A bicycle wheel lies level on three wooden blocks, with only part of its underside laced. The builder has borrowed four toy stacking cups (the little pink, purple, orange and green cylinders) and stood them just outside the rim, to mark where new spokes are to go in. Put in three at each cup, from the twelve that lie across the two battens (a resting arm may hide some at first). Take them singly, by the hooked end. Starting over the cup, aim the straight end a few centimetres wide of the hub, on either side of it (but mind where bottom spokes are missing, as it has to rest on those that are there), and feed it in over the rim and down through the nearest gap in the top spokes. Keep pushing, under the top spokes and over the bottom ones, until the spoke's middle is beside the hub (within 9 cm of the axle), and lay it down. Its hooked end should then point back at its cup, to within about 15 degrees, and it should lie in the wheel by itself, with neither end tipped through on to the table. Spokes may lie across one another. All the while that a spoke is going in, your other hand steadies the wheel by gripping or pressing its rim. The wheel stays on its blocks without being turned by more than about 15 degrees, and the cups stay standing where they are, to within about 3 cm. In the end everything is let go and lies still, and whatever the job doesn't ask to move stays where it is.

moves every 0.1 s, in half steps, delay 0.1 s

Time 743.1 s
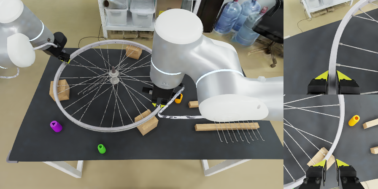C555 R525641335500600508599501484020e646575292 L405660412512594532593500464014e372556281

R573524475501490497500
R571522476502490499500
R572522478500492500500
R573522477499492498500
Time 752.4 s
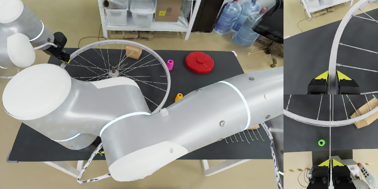C555 R470643290510599502600490501004e589568307 L405660412512594532593500464014e372556281

R472512494
R477510494
R479508495
R482508495
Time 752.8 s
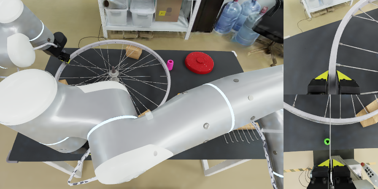C555 R465645289510599502599490502004e584569308 L405660412512594532593500464014e372556281

R486506498
R486506498
R486504498
R487504497
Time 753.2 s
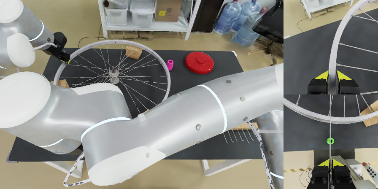C555 R463646288510599502599490502004e581569307 L405660412512594532593500464014e372556281

R488504499
R493504499
hold
hold
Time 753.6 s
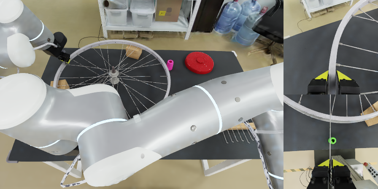C555 R461647288510599502599490502004e580570308 L405660412512594532593500464014e372556281

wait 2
R499508516496502500497
R499516534492502502497
R501522551493504504497
R502524555495504503497
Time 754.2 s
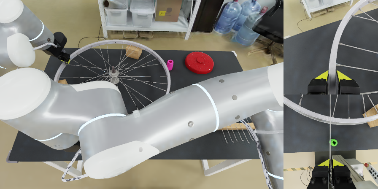C555 R461649293508600499600492502004e581572308 L405660412512594532593500464014e372556281

R504520563497502504497
R502514572500502504497
R503508556
R504506558502504504497
